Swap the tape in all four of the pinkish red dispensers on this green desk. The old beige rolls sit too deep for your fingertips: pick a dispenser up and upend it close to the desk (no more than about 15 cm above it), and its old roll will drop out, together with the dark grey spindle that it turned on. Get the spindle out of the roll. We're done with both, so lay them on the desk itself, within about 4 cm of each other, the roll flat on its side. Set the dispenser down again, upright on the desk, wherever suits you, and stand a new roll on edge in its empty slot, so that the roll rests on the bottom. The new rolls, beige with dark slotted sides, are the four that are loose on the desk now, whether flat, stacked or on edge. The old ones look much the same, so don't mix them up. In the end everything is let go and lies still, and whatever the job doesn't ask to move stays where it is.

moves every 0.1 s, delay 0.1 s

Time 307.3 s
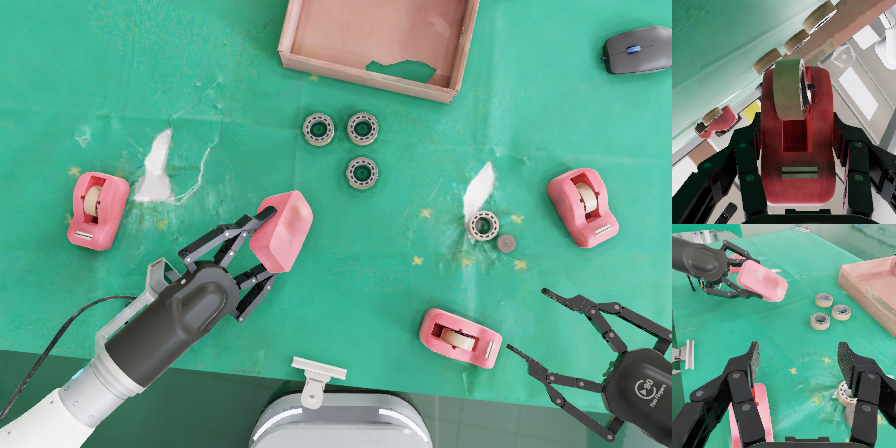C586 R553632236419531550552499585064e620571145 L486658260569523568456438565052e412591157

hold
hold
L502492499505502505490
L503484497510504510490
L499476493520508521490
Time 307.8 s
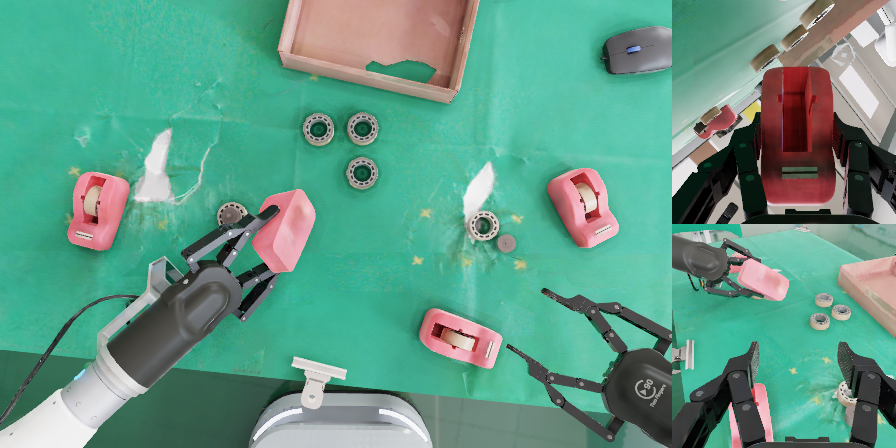C586 R553632236419531550552499585064e620571145 L488656260570522568460433563052e410590155

L494475490529511531490
L484485486530514536490
L476500483528516538490
L466510479528518538490
L463511477529520537490
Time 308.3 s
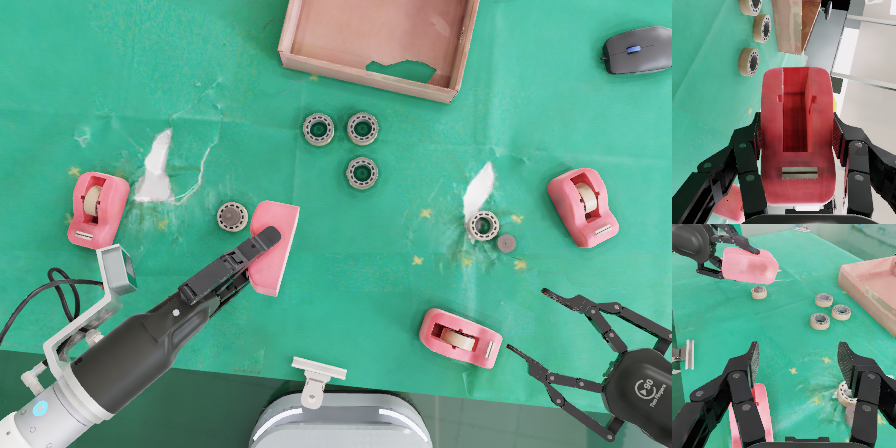C586 R553632236419531550552499585064e620571145 L483647254572529563520404522052e397581148

L457518472529522536490
L453522468529523534490
L452525468528524533490e494493493
L457524468528525532490
L465523473528527530490
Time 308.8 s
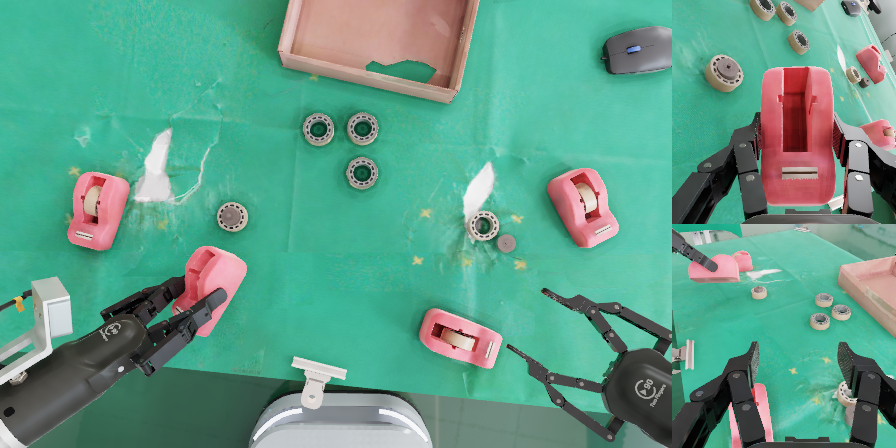C586 R553632236419531550552499585064e620571145 L463655241573543553568442455052e391575145

L470524477527528529490
L478519487525526524490
L483517491522523519490
L492517497512512510490
L500516501503503502490
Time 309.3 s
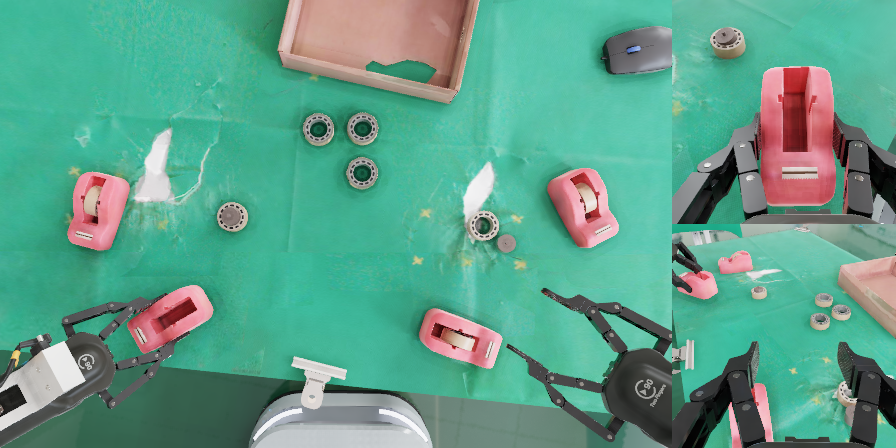C586 R553632236419531550552499585064e620571145 L450666231572555542551500414052e392575149

L503512502
L504508501
L503502502
hold
hold
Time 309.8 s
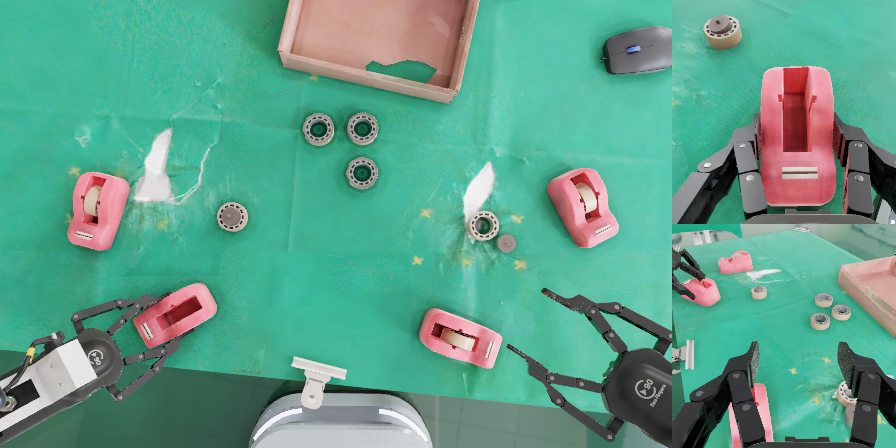C586 R553632236419531550552499585064e620571145 L451670231572555542549501413052e396578154

hold
L500501500500500500523
L500500500500500500523
L498495500500500500521
L496490498500500500508
